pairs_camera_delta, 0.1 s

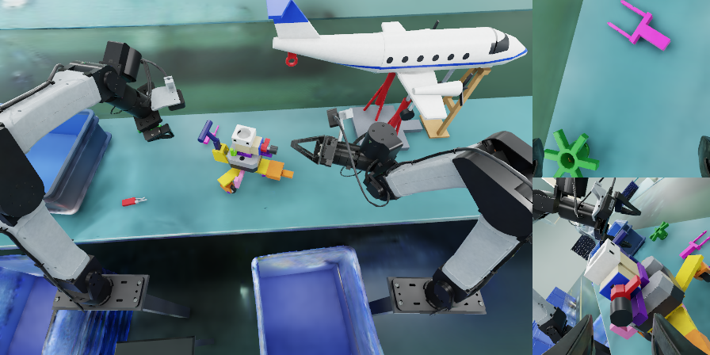R 77 -82 673, -96 -24 15, 20 -17 97, 38. L -282 -161 763, 24 12 96, 37 90 -21, 98. Camera 714, -1 -49 -87

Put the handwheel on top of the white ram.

R: position x=+0 y=+0 z=+0 rotation rx=-0.1 ry=+0.0 rz=+0.0 grip=+1 | L: position x=-16 y=-8 z=+21 rotation rx=-4.3 ry=+5.0 rz=+2.6 grip=+1
